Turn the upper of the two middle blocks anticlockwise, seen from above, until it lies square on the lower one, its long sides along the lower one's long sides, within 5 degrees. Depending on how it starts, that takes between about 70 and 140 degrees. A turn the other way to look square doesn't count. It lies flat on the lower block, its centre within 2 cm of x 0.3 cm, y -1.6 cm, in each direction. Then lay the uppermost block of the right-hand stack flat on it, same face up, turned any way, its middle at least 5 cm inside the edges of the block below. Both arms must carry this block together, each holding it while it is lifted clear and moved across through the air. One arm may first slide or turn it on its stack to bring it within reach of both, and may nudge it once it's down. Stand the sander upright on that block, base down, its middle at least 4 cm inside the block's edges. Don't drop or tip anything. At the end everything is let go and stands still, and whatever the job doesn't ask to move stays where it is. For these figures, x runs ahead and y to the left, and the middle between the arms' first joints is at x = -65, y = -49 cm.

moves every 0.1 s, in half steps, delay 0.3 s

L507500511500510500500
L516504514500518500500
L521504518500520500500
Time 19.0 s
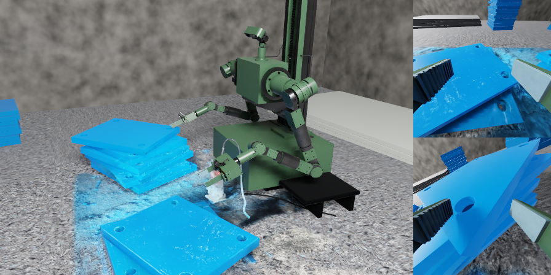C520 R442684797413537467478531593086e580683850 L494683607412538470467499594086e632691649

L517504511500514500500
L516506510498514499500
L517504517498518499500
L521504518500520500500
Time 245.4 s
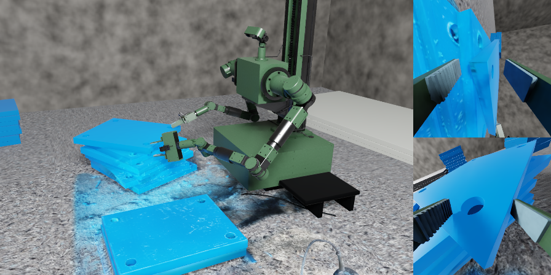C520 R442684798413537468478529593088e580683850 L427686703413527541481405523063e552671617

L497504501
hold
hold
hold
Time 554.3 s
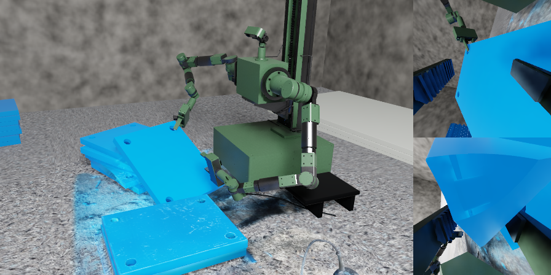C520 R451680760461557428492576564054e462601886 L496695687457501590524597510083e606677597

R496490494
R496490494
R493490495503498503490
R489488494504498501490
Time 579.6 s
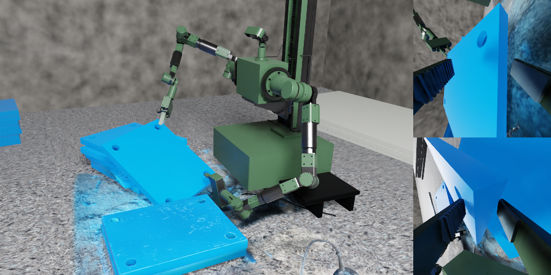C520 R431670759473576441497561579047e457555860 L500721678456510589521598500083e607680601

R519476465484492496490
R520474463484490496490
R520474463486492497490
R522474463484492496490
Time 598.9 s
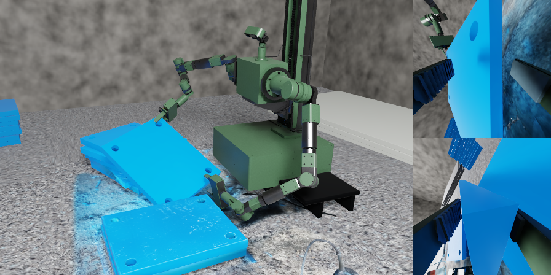C520 R424665752434548442494574567053e456609875 L500720674455506589520598504083e608680602

R505494493
R502494494
R502494494
R502494494
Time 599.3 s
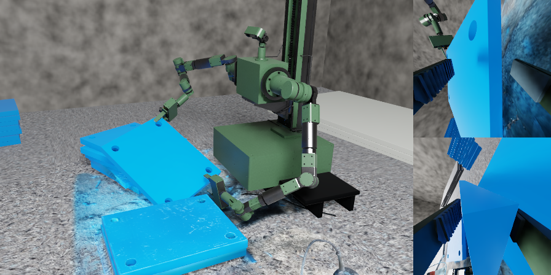C520 R424664752434548442494574567053e455609874 L500720674455506589520598504083e608680602

R502494494
R502494494
R502494494
R502494494
R502494494
R502496494
R502494494
R502494494
R502494494
R502494494 L499500502
R502494494 L498502506
R502494494 L493502512502500501500
R502494494 L491500518
R502494494 L489500524503498499500
R502496494 L489502524
R502494494 L492502523
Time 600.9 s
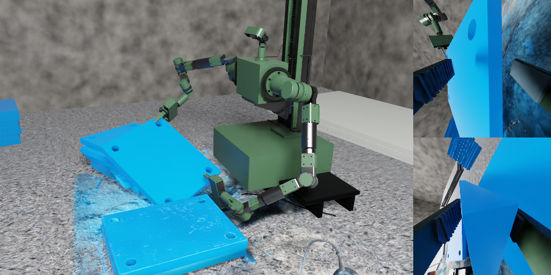C520 R424664752434548442494574567053e455609874 L499720676454505589519598505083e607681604

R502494494 L491500518500498500500
R502496494 L491500518
R502494494 L492502516
R502494494 L494502515500498500500
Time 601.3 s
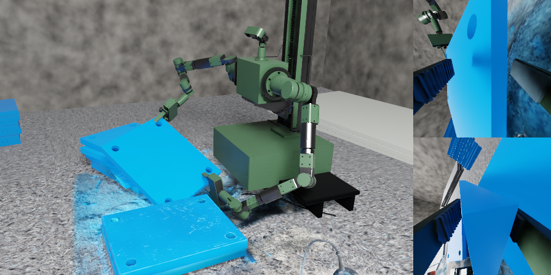C520 R424664752434548442494574567053e455609874 L496721680453504588519598506083e606682606

R502494494 L497500509
R502494494 L497500509
R502494494 L494500511
R502494494 L494500511
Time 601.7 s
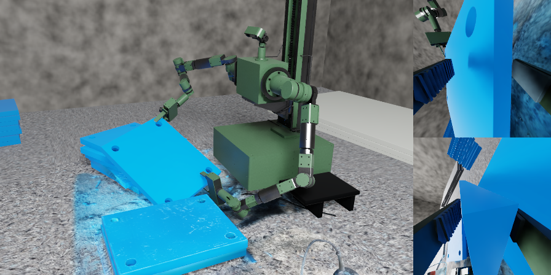C520 R424664752434548442494574567053e455609874 L495721683452504587520598506083e605683608

R502494494 L497500509
R500494494 L497500509502498501500
R502496494 L497502509
R502494494 L497500509
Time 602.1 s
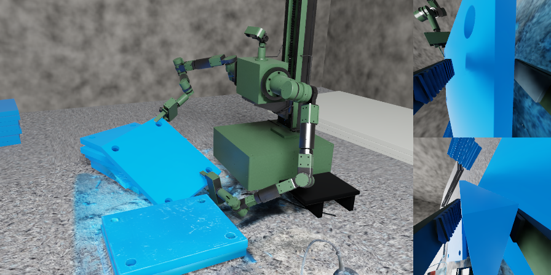C520 R424664752434548442494574567053e455609874 L494721685452504587520598506083e605684609

R502494494 L495500507
R502494494 L495502507
R502494494 L497500509
R502494494 L497500509
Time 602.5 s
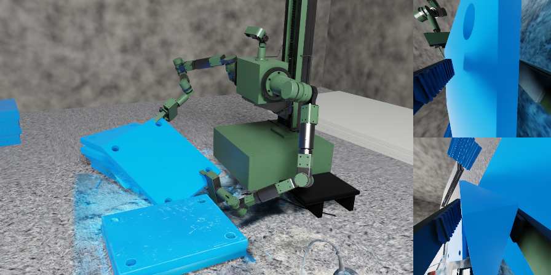C520 R424664752434548442494574567053e455609874 L493720687451503587519598507083e604685610

R502494494 L497500508
R502494494 L495500507
R500494494 L495502507500498500500
R502496494 L498500506
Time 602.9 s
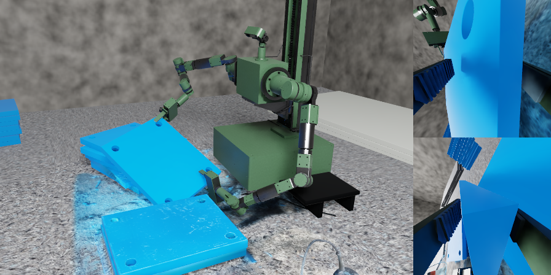C520 R424664752434548442494574567053e455609874 L493721688451503587519598508083e604685611

R502494494
R502494494
R502496494
R502496494
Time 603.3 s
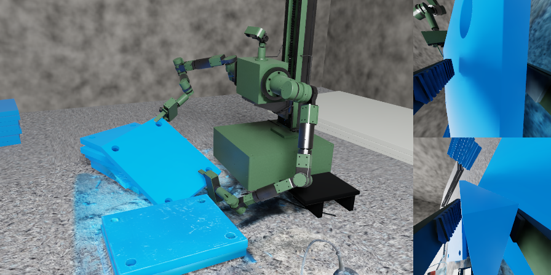C520 R424664752434548442494574567053e455609874 L492721689450503587519598508083e604685612

R502494494
R502494494
R502494494
R502494494
R500494494
R502494494
R502494494
R502494494
R502496494
R502494494
R502494494
R502494494 L499498502
R502494494 L502498501
R502494494 L502496501
R502494494 L501496503
R502496494 L501496503
R501496496 L501494503
R501498496 L499494502
